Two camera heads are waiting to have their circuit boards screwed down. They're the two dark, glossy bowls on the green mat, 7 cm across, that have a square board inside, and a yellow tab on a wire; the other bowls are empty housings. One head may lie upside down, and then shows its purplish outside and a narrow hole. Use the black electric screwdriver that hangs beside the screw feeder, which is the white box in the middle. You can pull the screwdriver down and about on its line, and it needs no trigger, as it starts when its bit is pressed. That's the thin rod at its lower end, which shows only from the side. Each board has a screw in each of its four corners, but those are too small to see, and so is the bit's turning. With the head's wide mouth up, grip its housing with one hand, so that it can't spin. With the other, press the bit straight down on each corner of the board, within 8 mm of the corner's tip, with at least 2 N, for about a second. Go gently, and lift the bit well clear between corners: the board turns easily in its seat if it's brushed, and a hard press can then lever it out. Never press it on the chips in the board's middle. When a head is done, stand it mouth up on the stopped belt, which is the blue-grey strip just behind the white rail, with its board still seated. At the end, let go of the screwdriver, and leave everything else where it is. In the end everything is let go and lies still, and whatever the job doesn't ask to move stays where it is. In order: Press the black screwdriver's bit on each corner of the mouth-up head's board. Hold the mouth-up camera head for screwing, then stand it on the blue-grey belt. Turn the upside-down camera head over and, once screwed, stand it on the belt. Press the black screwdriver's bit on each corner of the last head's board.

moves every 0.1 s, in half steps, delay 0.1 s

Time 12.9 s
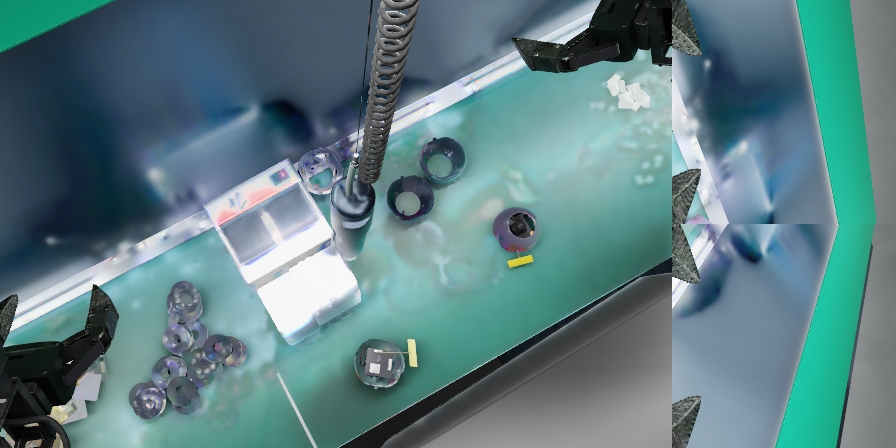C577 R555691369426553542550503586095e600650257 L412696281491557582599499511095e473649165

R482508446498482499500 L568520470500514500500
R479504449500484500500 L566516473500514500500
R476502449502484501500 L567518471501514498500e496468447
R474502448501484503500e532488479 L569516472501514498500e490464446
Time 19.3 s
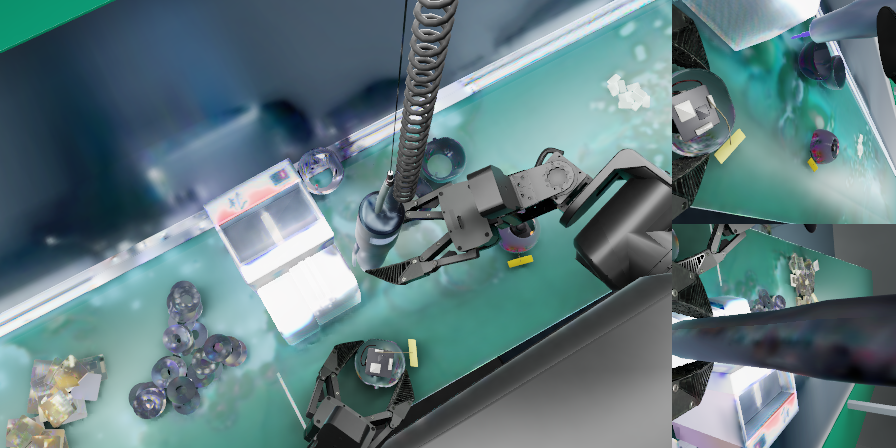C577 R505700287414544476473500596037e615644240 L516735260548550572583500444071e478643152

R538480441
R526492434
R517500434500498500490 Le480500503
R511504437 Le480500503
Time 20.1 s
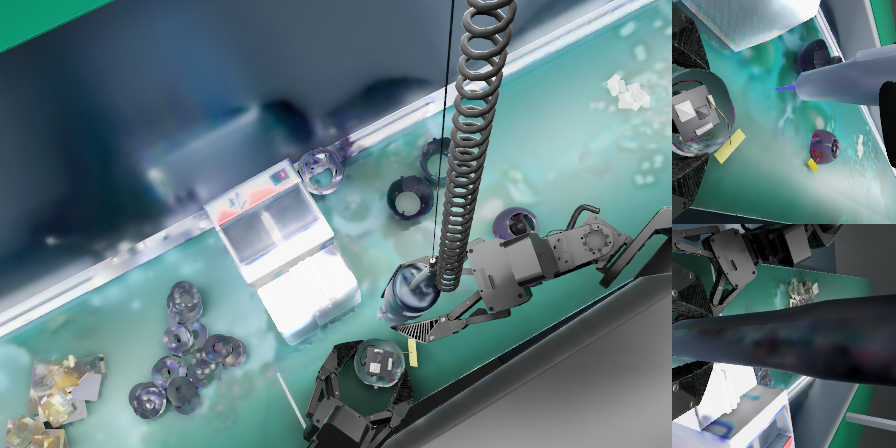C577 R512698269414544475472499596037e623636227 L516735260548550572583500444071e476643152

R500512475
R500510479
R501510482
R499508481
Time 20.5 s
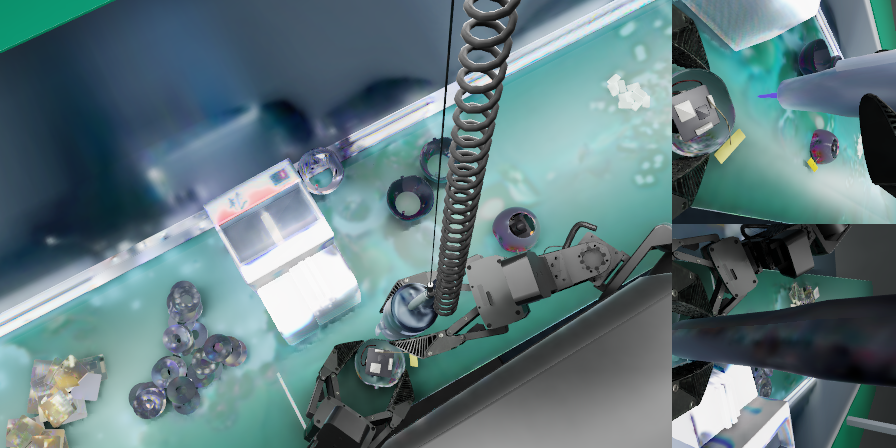C577 R512700264414544475472500596037e623635225 L516735260548550572583500444071e476643152

R499508481
R499508481 Le487500502
R501506487 Le487500502
R502504492
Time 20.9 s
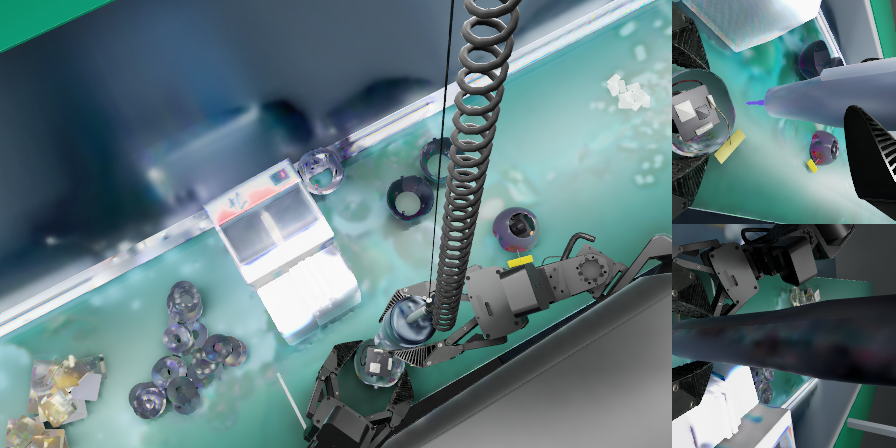C577 R512701262414544475472500596037e623634224 L516735260548550572583500445071e475643152

R500502496
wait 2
R503506483
R505512471
R506510473
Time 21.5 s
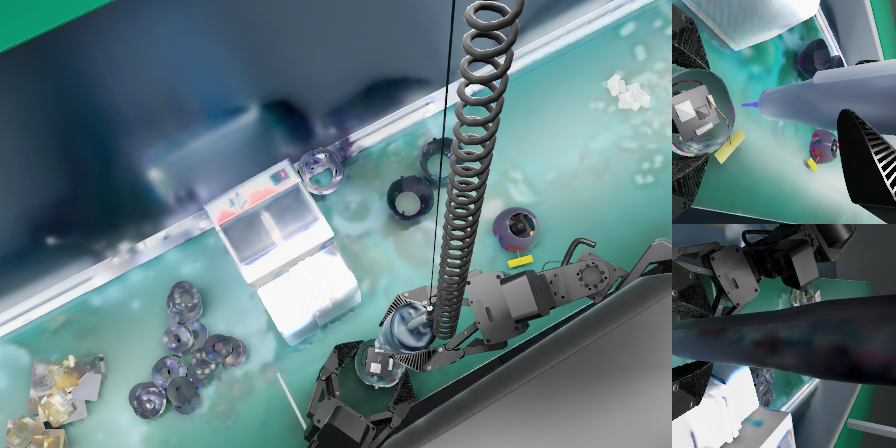C577 R512702260414544475472499596037e623634223 L516735260548550572583500444071e474643152

R503510486
R500512496
R501514498
R500512500
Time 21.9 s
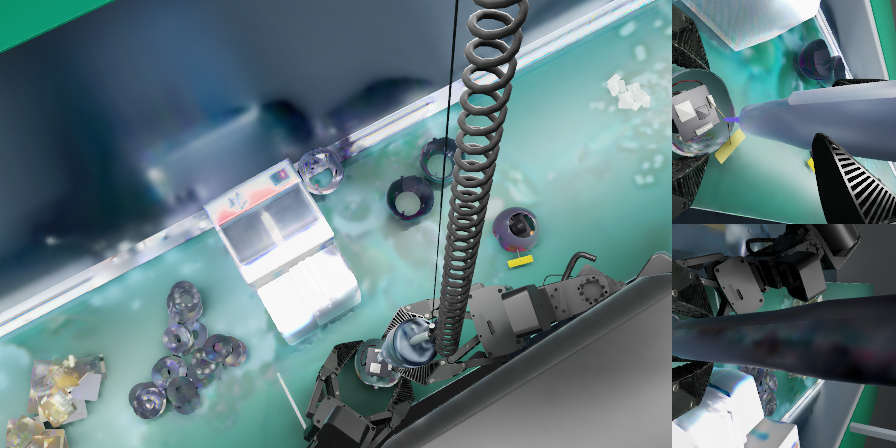C577 R513704257414544475472500596037e623633222 L516735260548550572583500444071e474643152

R499510502
R498508499
R497504501
R498504499e505502512
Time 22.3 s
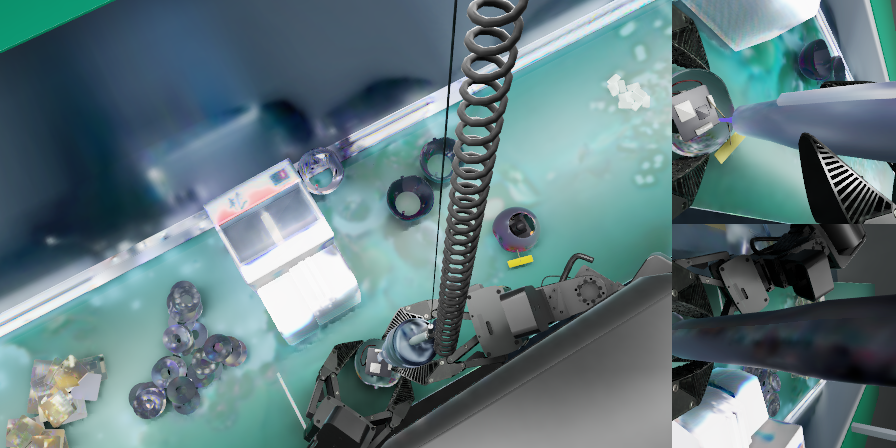C577 R513706257414544475472500596037e623634223 L516735260548550572583500444071e474643152

Re505502512
R503504499
hold
hold
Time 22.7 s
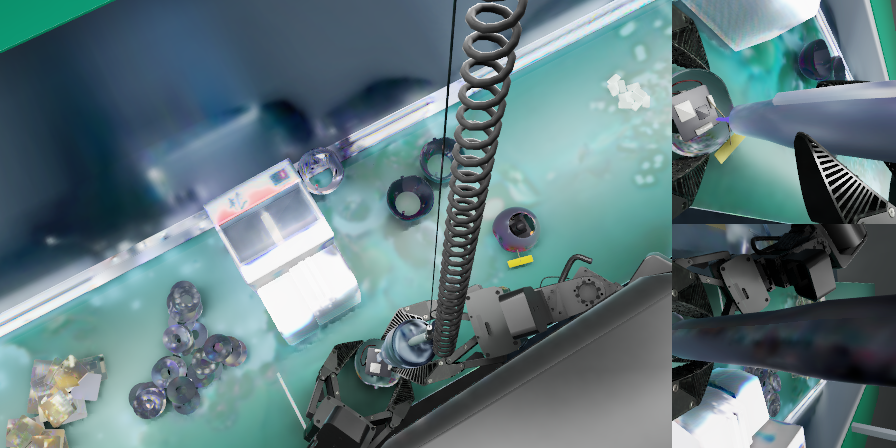C577 R513707257414544475472500596037e623634224 L516735260548550572583500444071e474643152

R502504501
R503508502
R505512503
R507512504
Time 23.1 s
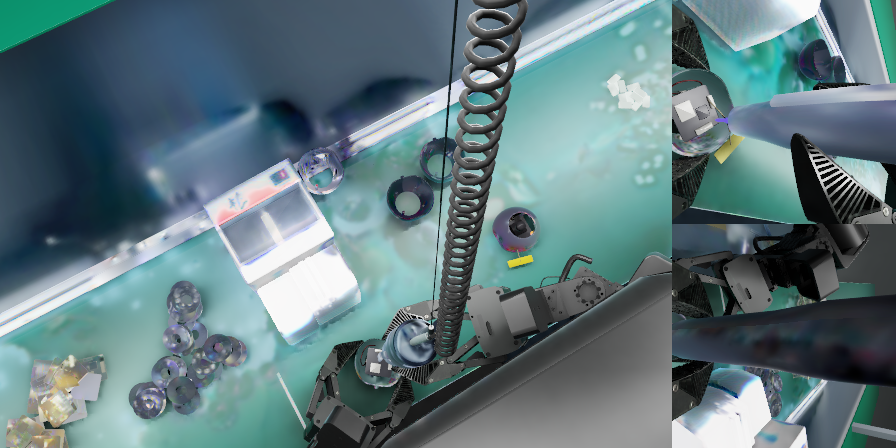C577 R513707257414544475472500596037e623634224 L516735260548550572583500444071e474643152

R507510504
R506510501
R506510501
R506510501
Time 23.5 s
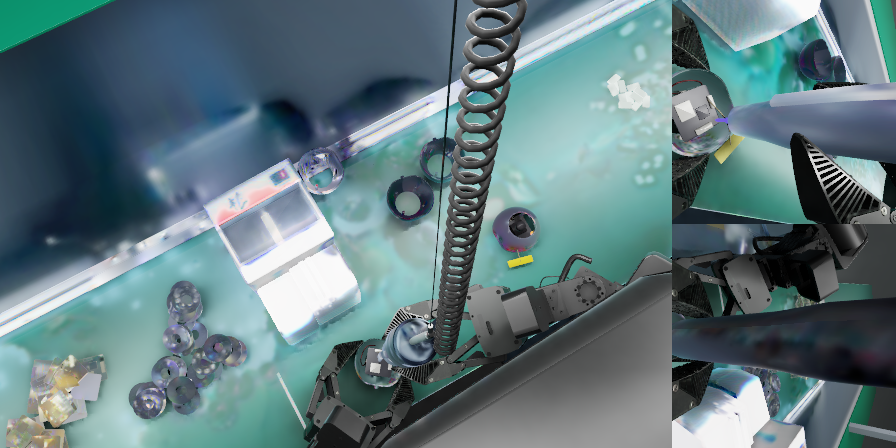C577 R513707257413543475472500596037e623635225 L516735260548550572583500444071e474643152

R506510501
R506510501
R506510501
R506510501
R506510501
R506510501
R506510501
R506510501
R506510501
R500500500
R496490500
R493478501
R488468500
R471472502
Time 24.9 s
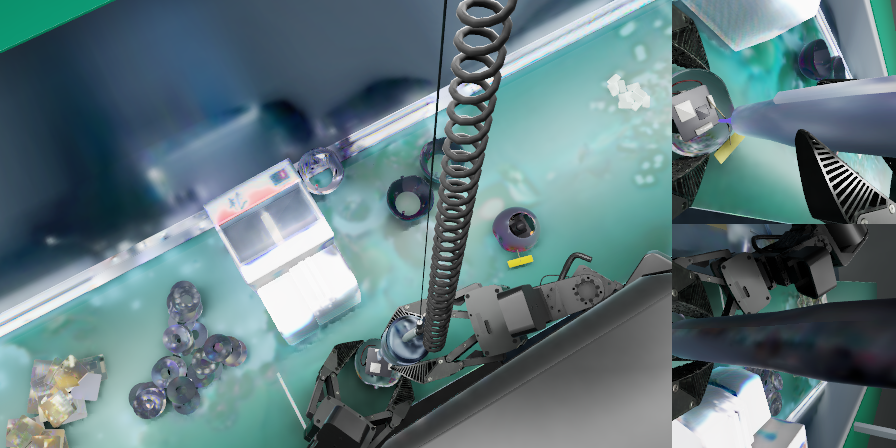C577 R512706257414545475472500596037e623634224 L516735260548550572583500444071e474643152

R460482505
R460484505
R472490505
R480502503
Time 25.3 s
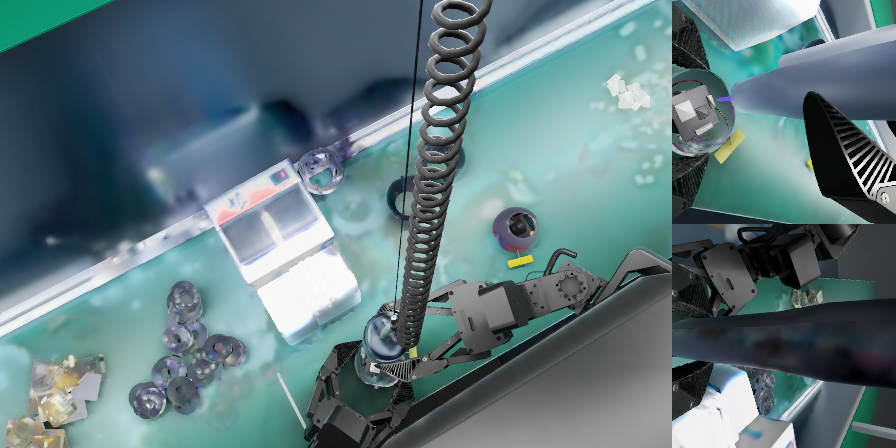C577 R507704258414545475472501596037e621636224 L516735260548550572583500444071e474643152

R488508500
R494508499e502506517
R496506500e504502516
R499504497
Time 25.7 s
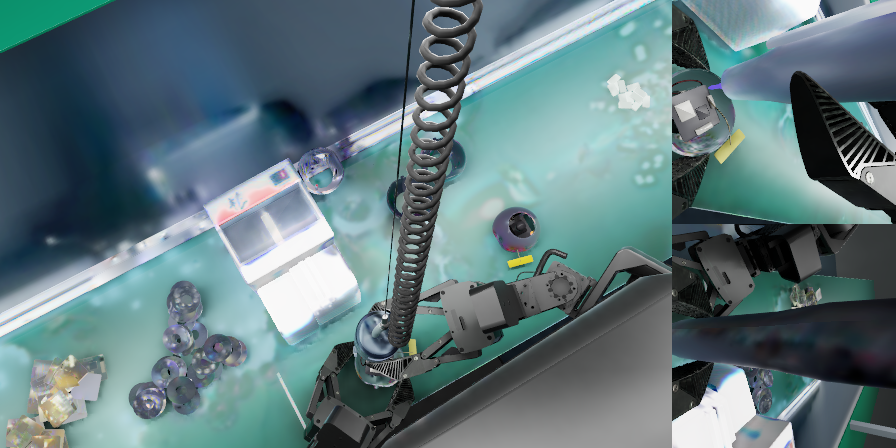C577 R505706258414544475473500596037e620637225 L516735260548550572583500444071e474643152

R498502499
hold
R498500499
hold
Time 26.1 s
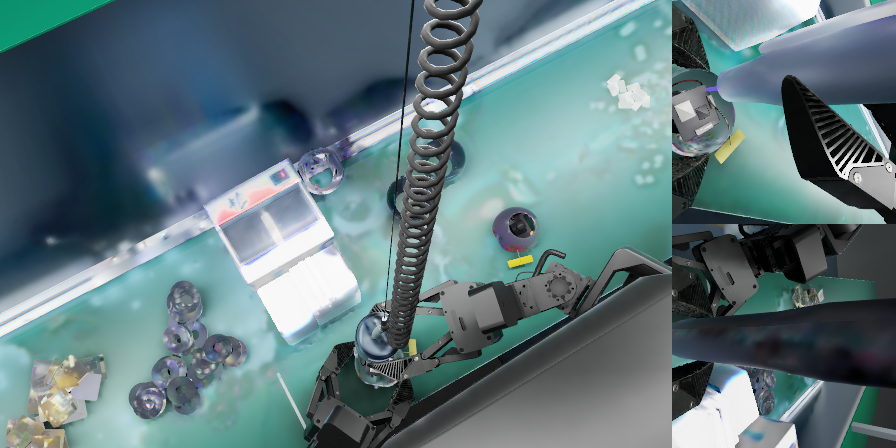C577 R505707258414544475472500596037e620637227 L516735260548550572583500444071e474643152

R498500499
hold
R500502500
R502504501
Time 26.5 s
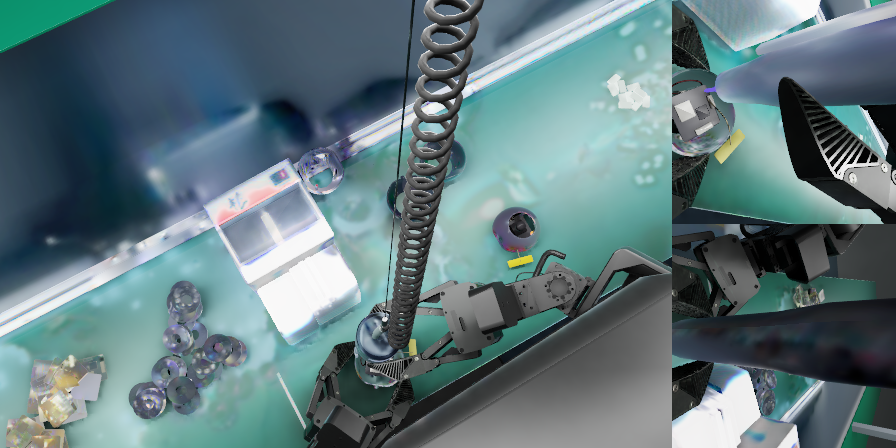C577 R505707258414544475472500596037e620638227 L516735260548550572583500444071e474643152

R503508502
R505510503
R505508503
R503508502
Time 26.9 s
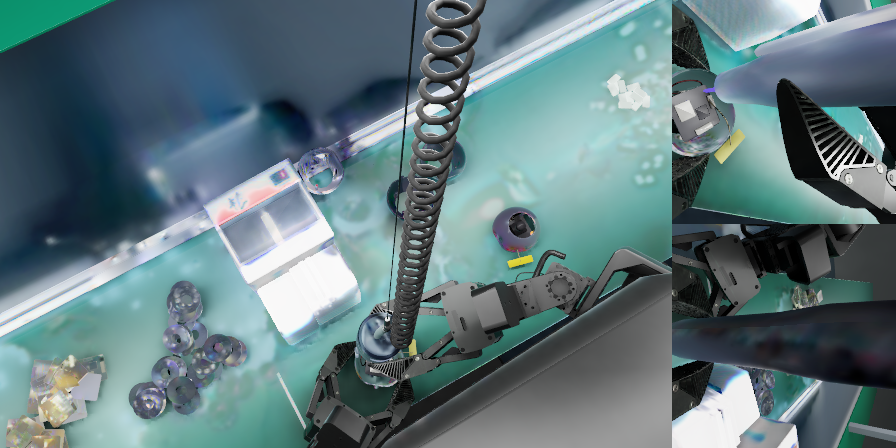C577 R505707258413543475472500596037e620638227 L516735260548550572583500444071e474643152

R503508502
R503508502
R505508503
R505508503
R505508503
R505508503
R505508503
R505508503
R505508503
R505508503
R505508503
R500498500
R494488499
R494478494
R494468490
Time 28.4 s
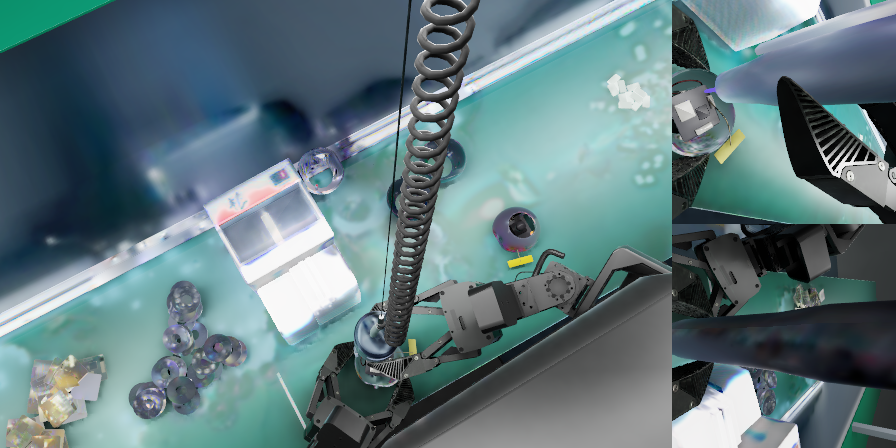C577 R505707258414544475472500596037e620637227 L516735260548550572583500444071e474643152

R491472472
R490482462
R490488462
R493498475
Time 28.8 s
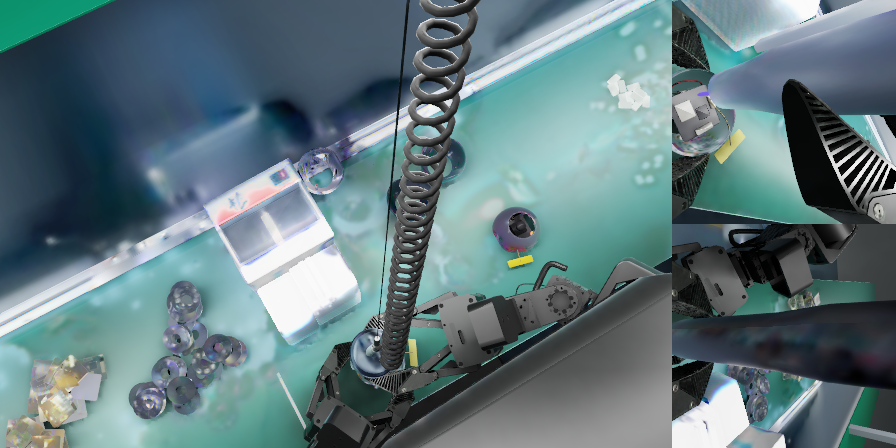C577 R504703253414544475472500596037e621636224 L516735260548550572583500444071e474643152

R495506485
R496510491
R498510496e502504513
R496506500e503504515
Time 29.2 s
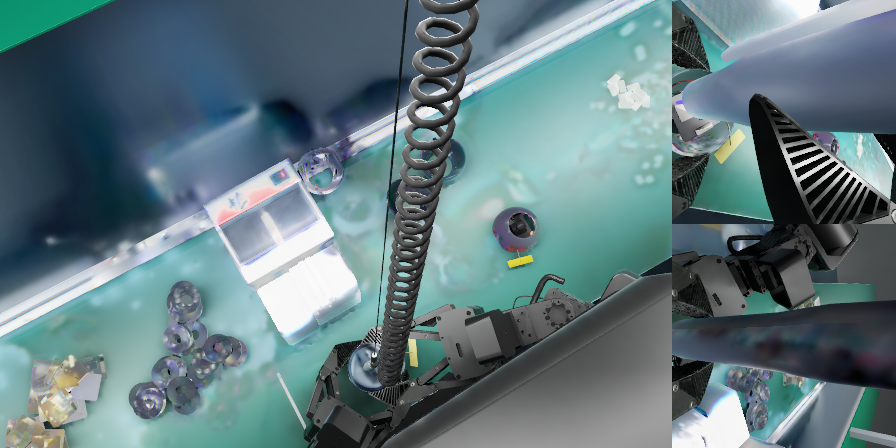C577 R503705251414544475472500596037e621635223 L516735260548550572583500444071e474643152

R498504499
R499502497
R498500499
R497500498
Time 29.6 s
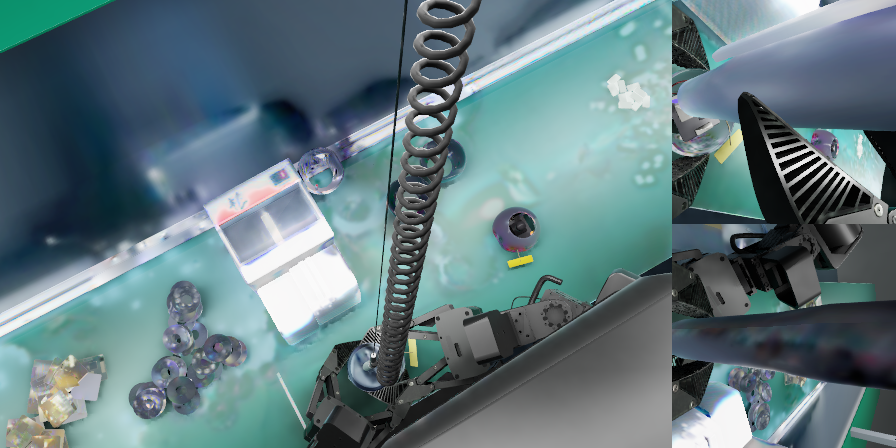C577 R503706251414544475472500596037e622636224 L516735260548550572583500444071e474643152

hold
R498498499
hold
R500502500
R502506501
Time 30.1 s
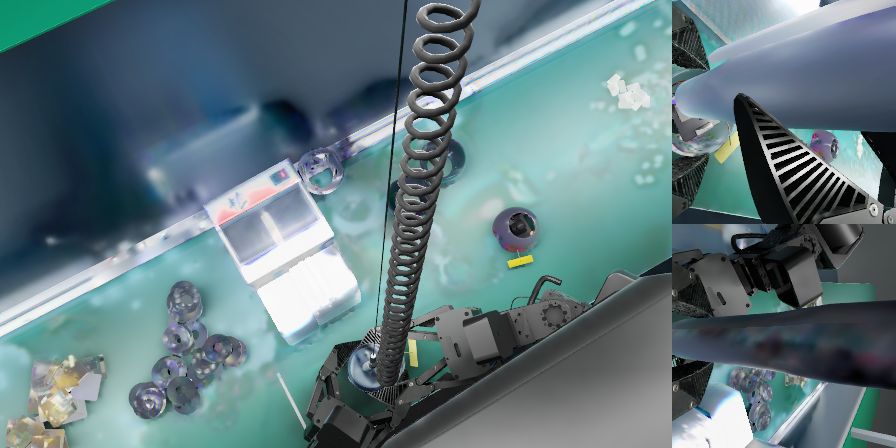C577 R503707251414544475472500596037e622636224 L516735260548550572583500444071e474643152

R505510503
R508512502
R505510503
R503508502
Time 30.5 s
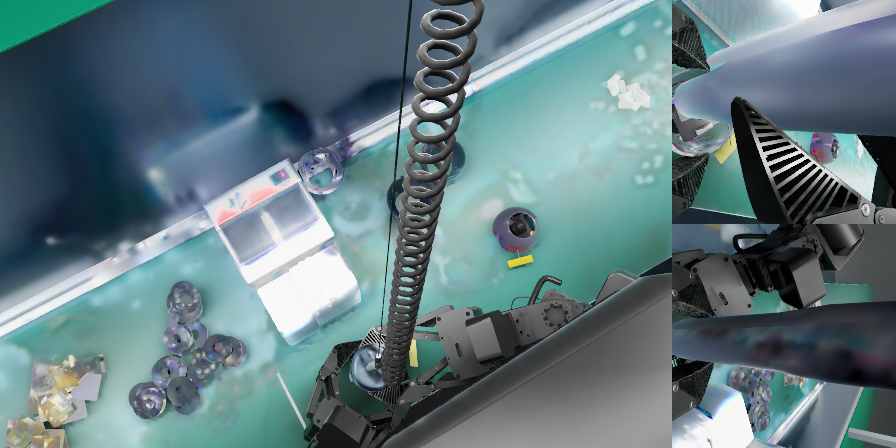C577 R504707251413543475472500596037e621636225 L516735260548550572583500444071e474643152

R505508503
R505508503
R505508503
R505508503
R503508502
R503508502
R505508503
R505508503
R506506501
R506506501
R505506503
R499496502
R494486499
R499476497
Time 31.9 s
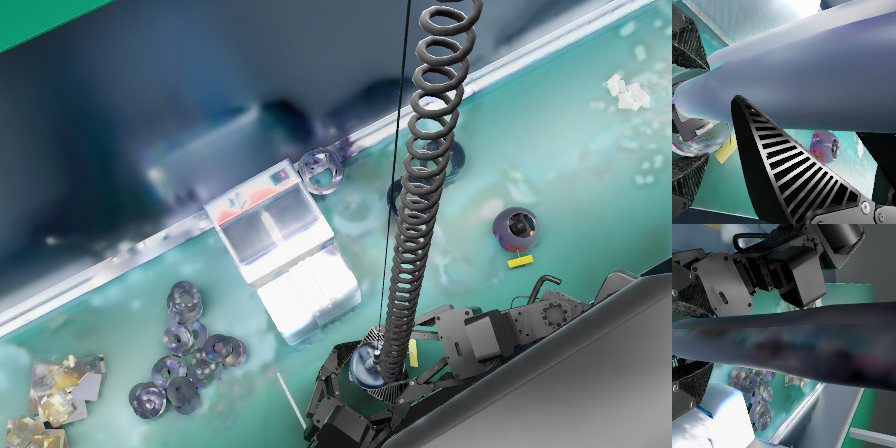C577 R504708251414544475472500596037e622636225 L516735260548550572583500444071e474643152

R504466498
R521468491
R532476488
R529486489
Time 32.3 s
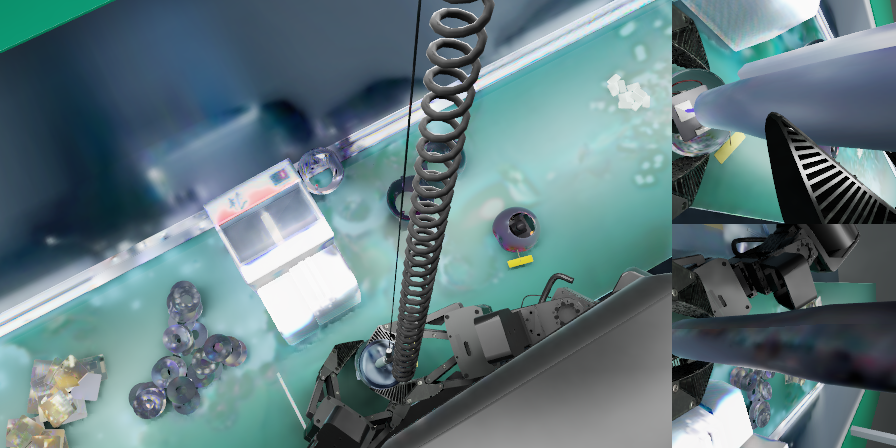C577 R507704251414545475472500596037e624633224 L516735260548550572583500444071e474643152

R516496493
R508502493
R503506495
R499504497
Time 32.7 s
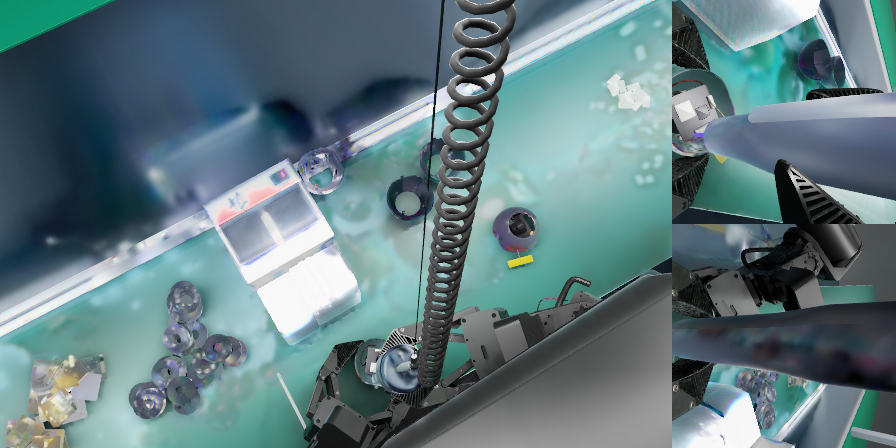C577 R511705250414545475472500596037e627631224 L516735260548550572583500444071e474643152

R495500497
R493498496
R493496496
R493494496
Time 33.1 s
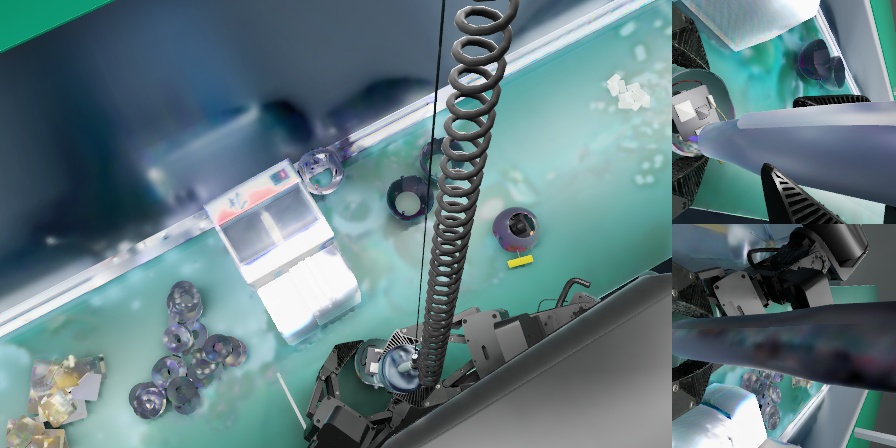C577 R512707250414545475472500596037e626632224 L516735260548550572583500444071e474643152

R493494496
R493494496
R493492496
R493492496
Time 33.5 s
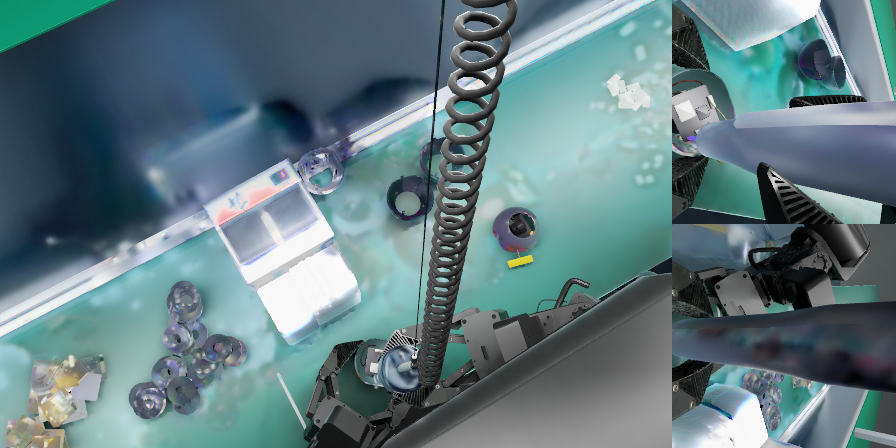C577 R511708250414545475472500596037e626632224 L516735260548550572583500444071e474643152

R497496498
R499500497
R503506499
R504510500
R504508500
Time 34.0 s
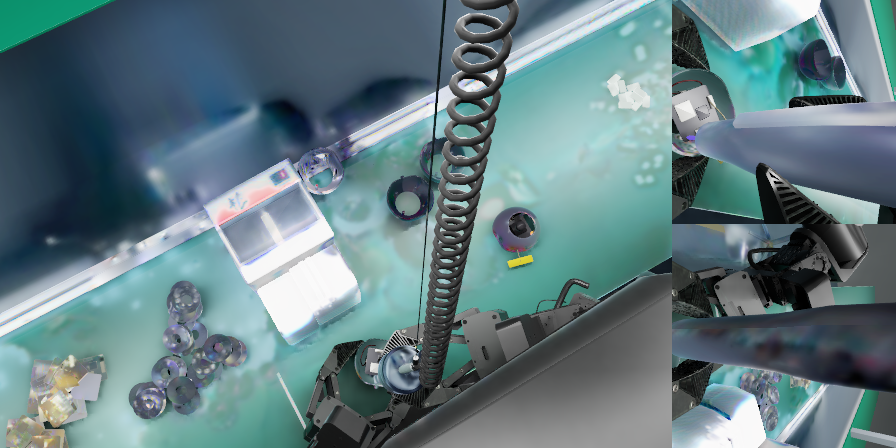C577 R511708250413543475472500596038e626632224 L516735260548550572583500444071e474643152

R504508500
R504508500
R504508500
R504508500
R504506500
R504506500
R504508500
R504508500
R504506500
R504506500
R504508500
R504506500
R503504499
R501500498
R499486502
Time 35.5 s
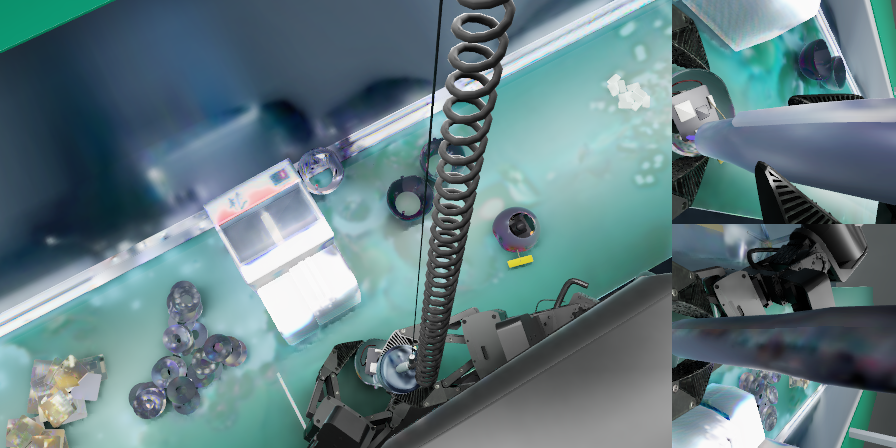C577 R511708250413543475472500596038e626632225 L516735260548550572583500444071e474643152

R495472504 L498498499
R491450516 L493492489
R484434523 L489486480
R490440542 L476472466
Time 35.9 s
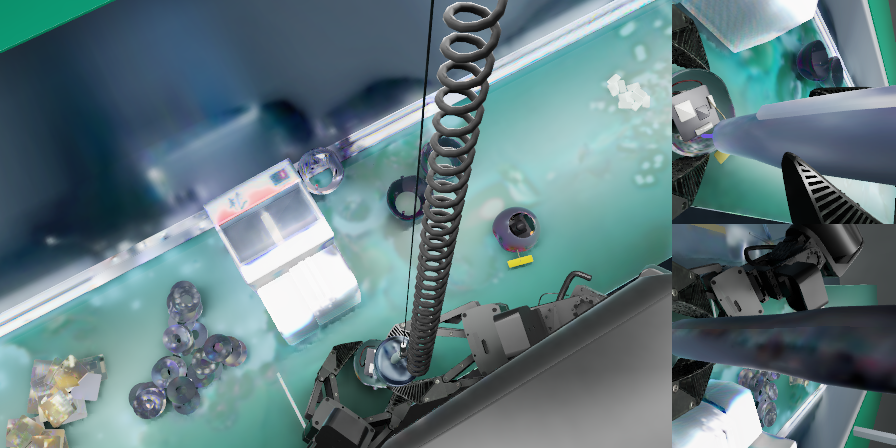C577 R511703252414545475472501596038e627631224 L515734259548550572583500444071e473642150

R494452554 L466460458500498500490
R498462561 L461460455
R499478566 L453470462498494499490
R503496571 L440476468500490500490
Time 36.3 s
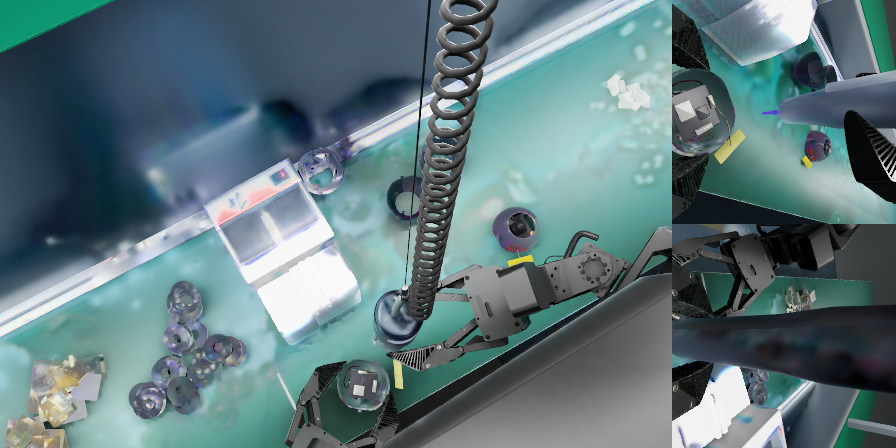C577 R511696263414545475472501596038e627632228 L508726252547550573584500446071e469635143

R505506567 L440482473499492502490
R491508564 L437490478497490501490
R478510563 L431494484500488500490
R473510560 L432498482500488500490
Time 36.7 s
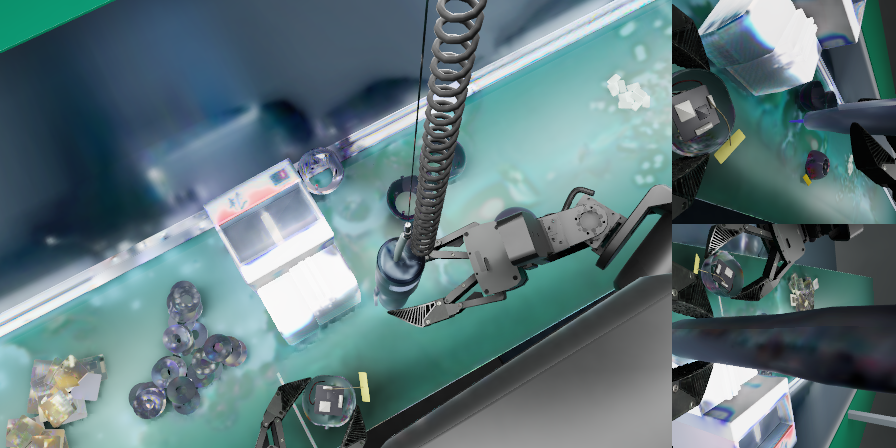C577 R511698276414545475472501596038e624637236 L496722248542549576588500452071e465629138

R465512558 L429502487499488502490
R460516558 L426502492499488502490
R459514555 L430500497499488502490
R466510543501502503490e460524526 L435502513497488501490
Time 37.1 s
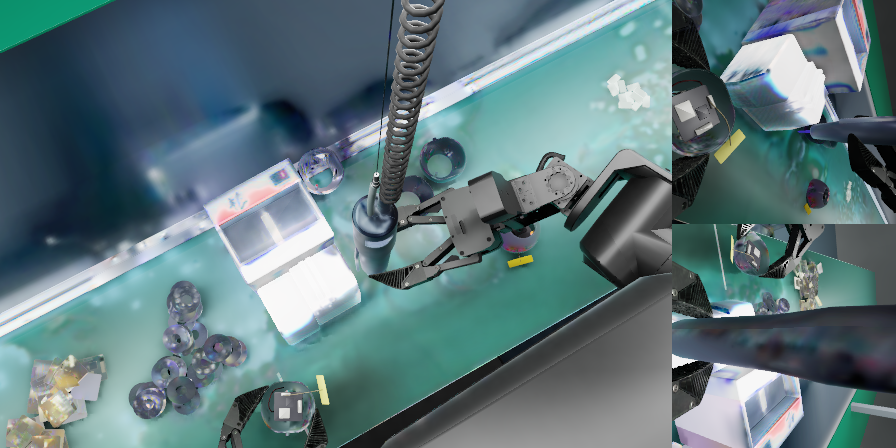C577 R505702287414545475472500596038e617643244 L482722246535549580592500460071e462627137

R471508532e465518517 L438502529498488499490
R478506522 L444500533502490501490
R486500513499500502540 L452500544501488503490e510522515
R494496503499500502540 L455502555499486502490e514528520
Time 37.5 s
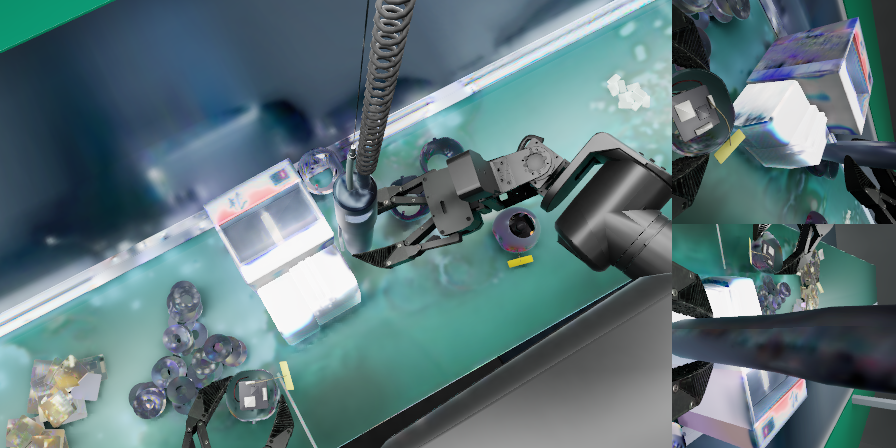C577 R501705294414545476474500596038e611646249 L470722251528550582594500467071e461629139

R495494497499498502540 L460496562503488499490
R497494498499498502538 L458496561503488499490
R497492498501500503524 L455500562500488500490
R499494497501500503514 L458498561500488500490
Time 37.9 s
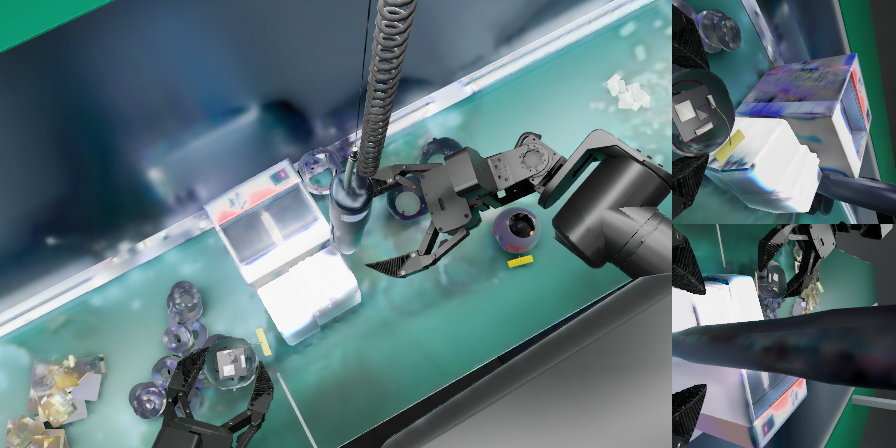C577 R500705294414545476473500596084e611646249 L462723262521550584597500475071e462634143

R512488502499500502506 L459494564502488501490
R526482508 L459496564502486501490
R532482509 L460498562500486500490
R540470511 L463500562501488498490
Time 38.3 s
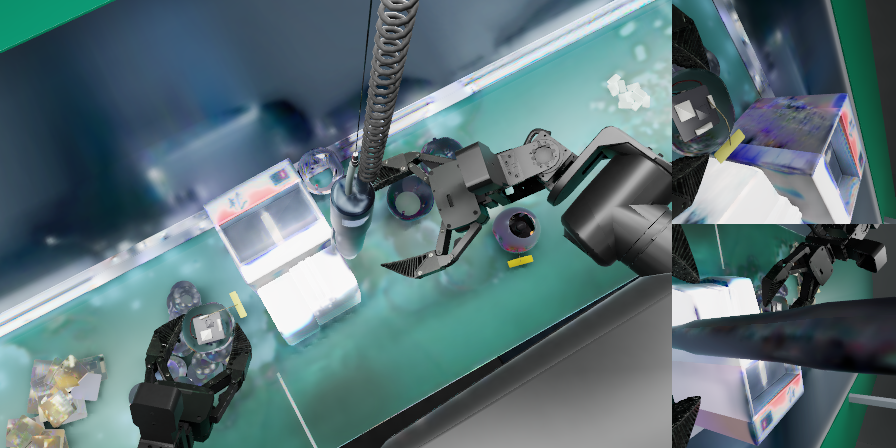C577 R503703295413544476474501596095e613645249 L453722274513551585599500484071e462639150

R548454513 L460498562503488499490
R551450515 L461498561500488500490
R537458507 L461498561500488500490
R526464503 L461496565503488499490e511528553
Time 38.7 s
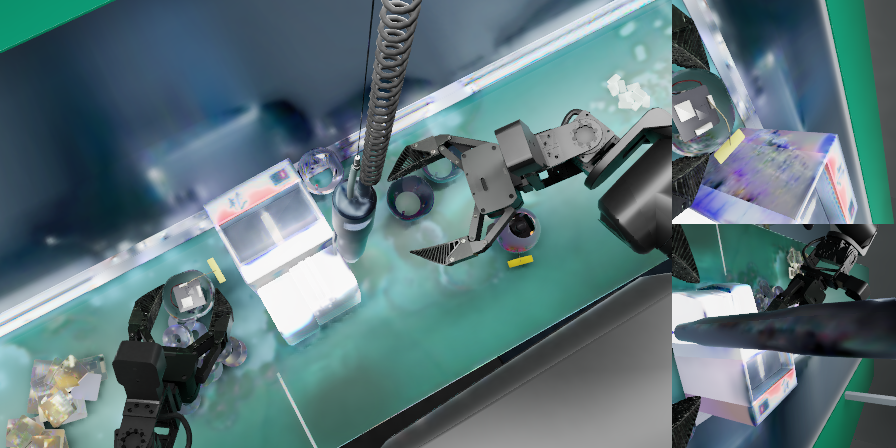C577 R512694298413543476474501596095e619642248 L445722285506551586600500493071e463645158

R518466501 L463500562501488498490e511526553
R511480501 L458498561500486500490
R503492499 L454496564502486501490
L460496562502488501490
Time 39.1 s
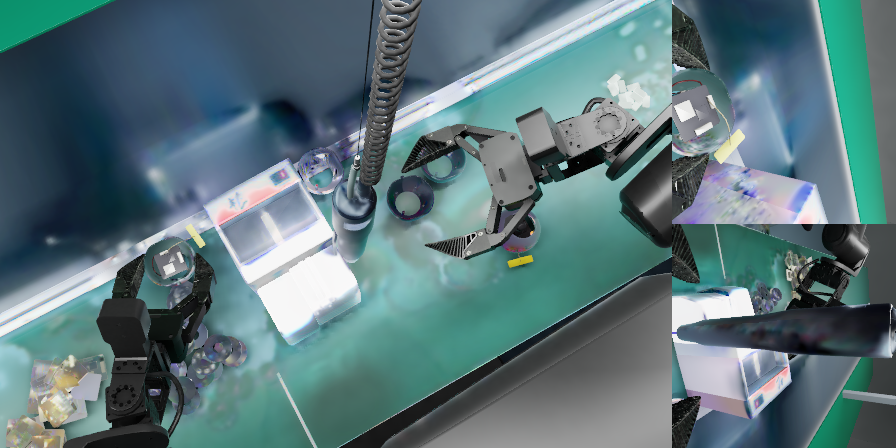C577 R515690298413544476474500596095e623639248 L437723297498550586600500502071e464649169

R501496498 L461504561500488500490
L462506563500488500490
L465506561500488500490
L468516560501488498490e480504564
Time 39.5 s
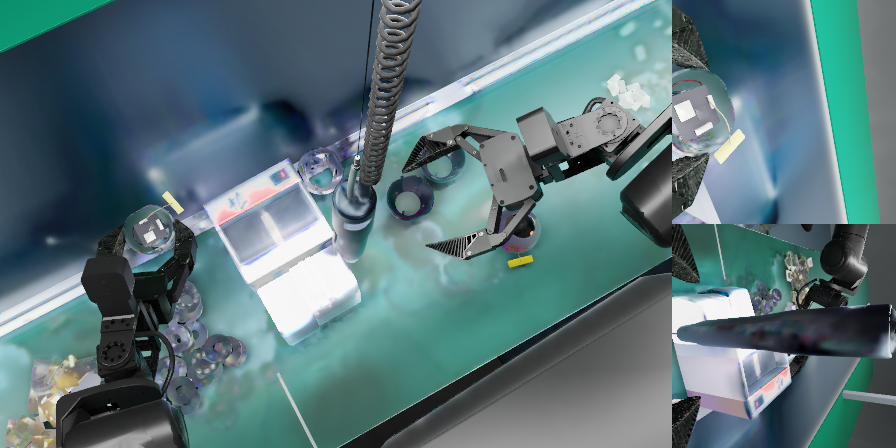C577 R515689298413544476474501596095e623639248 L429724309490550586599500511071e463652181

L472526558501488498490e478502568
L473526551499492502490
L485514535
L491516527500496500490
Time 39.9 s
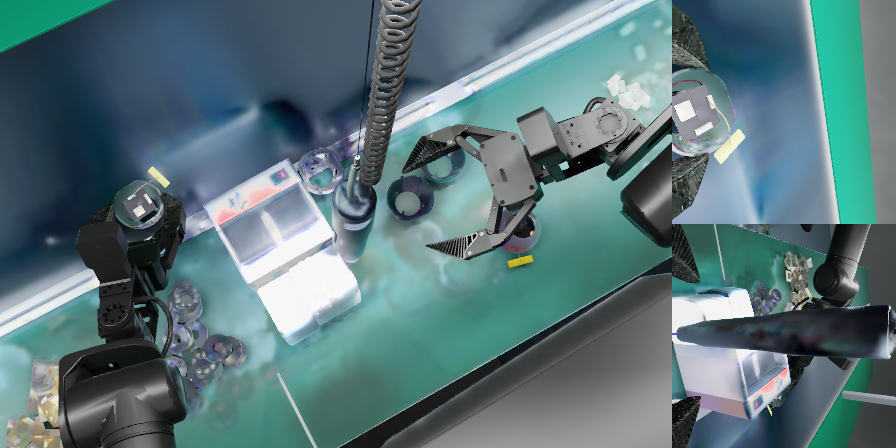C577 R515689298413544476473501596095e623639248 L423728319484550585598500518071e460653193

L490524522
L493524521e483492538
L494518519500498500490e479492532
L494516515
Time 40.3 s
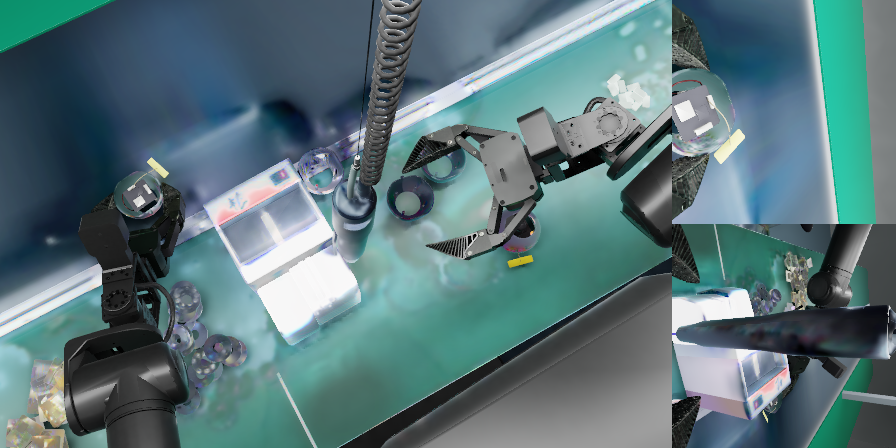C577 R515689298413544476473501596095e623639248 L421732323482550585598500520071e459653200

L496514511
L496512511498498499490
L499510513
L501504510e488494514
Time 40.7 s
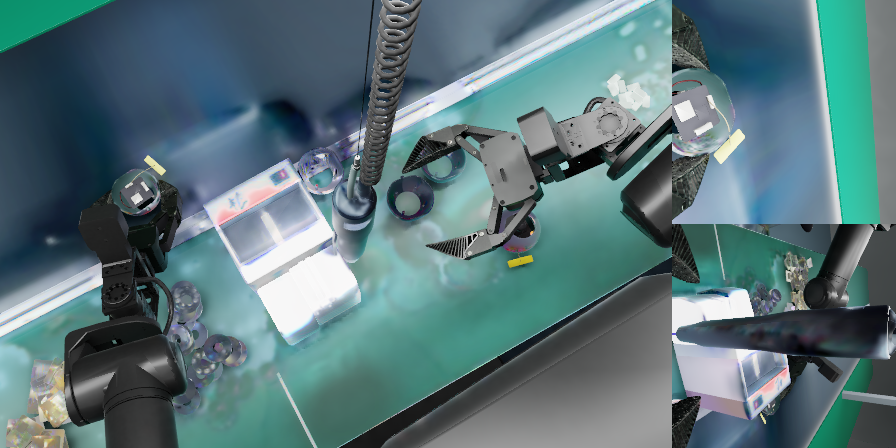C577 R515689298413544476473501596095e623639248 L419735325481550584598500521071e457652204

L502506504e486494508
L500512500
L500510500
hold
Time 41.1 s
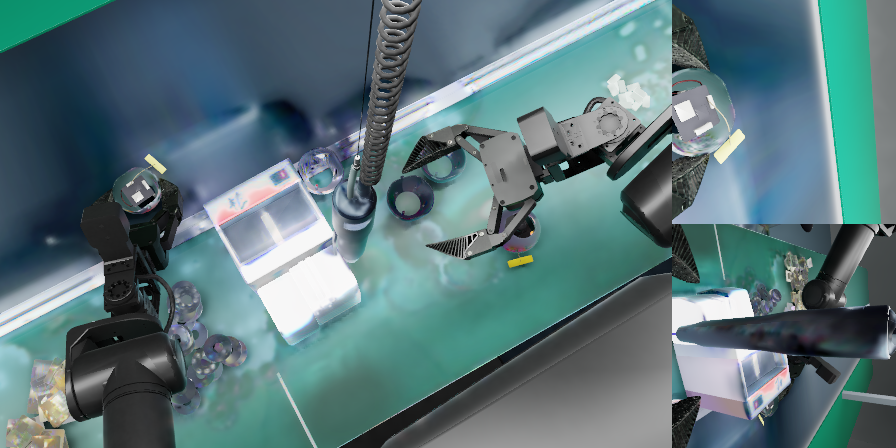C577 R515689298413544476473501596095e623639248 L419736326481550584598500522071e456651206

L504502500
L504502500
L504502500
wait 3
L502500501501500498524
L502500501500500500524
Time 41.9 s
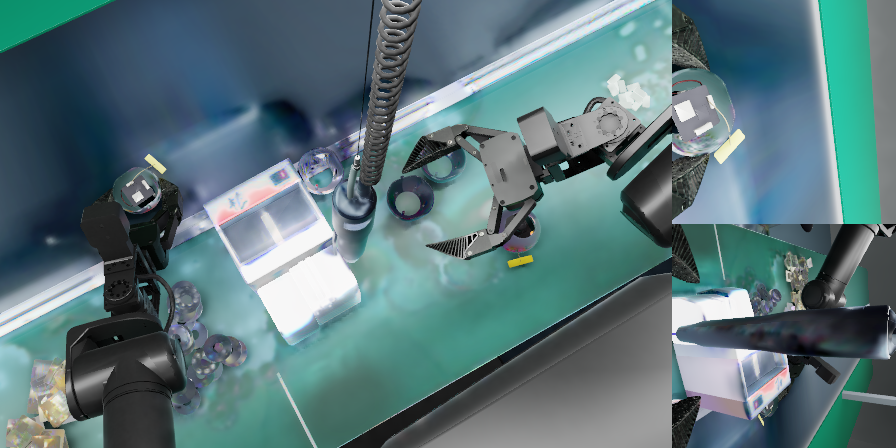C577 R515689298413544476473501596095e623639248 L419736326481550584598500522072e456651207

L500500500500500500521
L498498499500500500510
hold
hold
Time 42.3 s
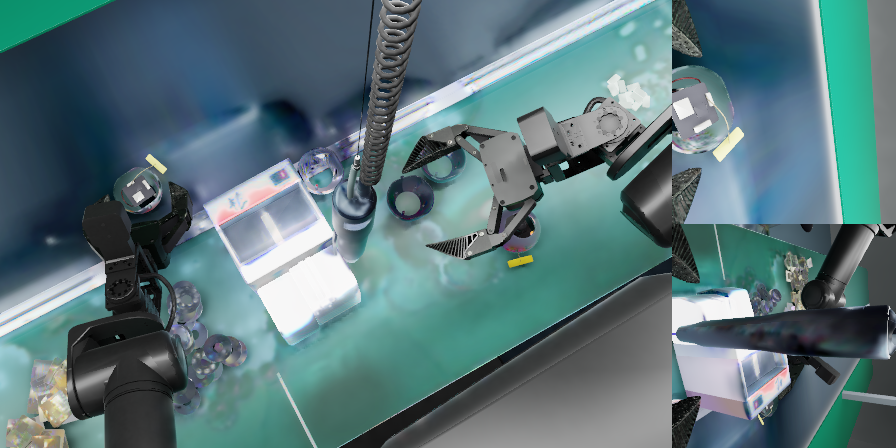C577 R515689298413544476473501596095e623639248 L420736326482550585598500521094e456651207

L497502498
hold
R503502499 L499492493
R506504501501500498500 L502482485
